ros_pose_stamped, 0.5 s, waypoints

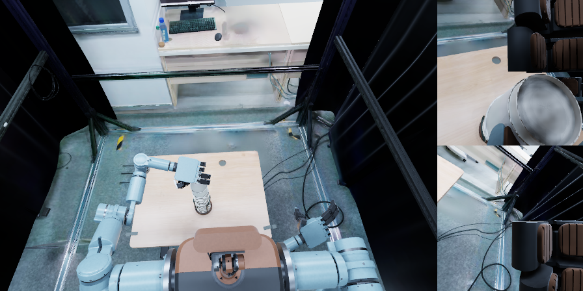R 281 -406 307, 77 4 -63, -3 100 2, 145, tips -79 -43 124, -125 -204 91, -101 -217 86, -14 -82 62, 5 -92 53. L 447 116 376, 39 3 -92, 12 -99 2, 55, tips -70 72 108, -83 142 115, -58 148 113, -12 82 61, 8 92 53. Camera -102 13 1444, 57 -1 -82, -5 -100 -2
right_pose: {position: {x: 0.2811, y: -0.4063, z: 0.3070}, orientation: {x: -0.009, y: 0.904, z: 0.018, w: 0.428}}
right_gripper: {position: 0.1447}
right_thumb: {thumb_x: -0.0788, thumb_y: -0.0428, thumb_z: 0.1237}
right_index: {index_x: -0.1254, index_y: -0.2037, index_z: 0.0914}
right_middle: {middle_x: -0.1006, middle_y: -0.2172, middle_z: 0.0859}
right_ring: {ring_x: -0.0142, ring_y: -0.0817, ring_z: 0.0618}
right_little: {little_x: 0.0055, little_y: -0.0919, little_z: 0.0528}
left_pose: {position: {x: 0.4465, y: 0.1160, z: 0.3756}, orientation: {x: -0.978, y: -0.060, z: -0.200, w: 0.002}}
left_gripper: {position: 0.0548}
left_thumb: {thumb_x: -0.0698, thumb_y: 0.0722, thumb_z: 0.1080}
left_index: {index_x: -0.0834, index_y: 0.1420, index_z: 0.1153}
left_middle: {middle_x: -0.0577, middle_y: 0.1478, middle_z: 0.1131}
left_ring: {ring_x: -0.0121, ring_y: 0.0825, ring_z: 0.0613}
left_little: {little_x: 0.0082, little_y: 0.0917, little_z: 0.0529}

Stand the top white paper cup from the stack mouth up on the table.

right_pose: {position: {x: 0.2812, y: -0.4037, z: 0.3069}, orientation: {x: -0.009, y: 0.903, z: 0.018, w: 0.428}}
right_thumb: {thumb_x: -0.0786, thumb_y: -0.0427, thumb_z: 0.1236}
left_pose: {position: {x: 0.4473, y: 0.1163, z: 0.4139}, orientation: {x: -0.978, y: -0.062, z: -0.202, w: 0.001}}
left_gripper: {position: 0.0412}
left_thumb: {thumb_x: -0.0697, thumb_y: 0.0722, thumb_z: 0.1080}
left_index: {index_x: -0.0836, index_y: 0.1423, index_z: 0.1154}
left_middle: {middle_x: -0.0578, middle_y: 0.1480, middle_z: 0.1131}
left_ring: {ring_x: -0.0121, ring_y: 0.0824, ring_z: 0.0610}
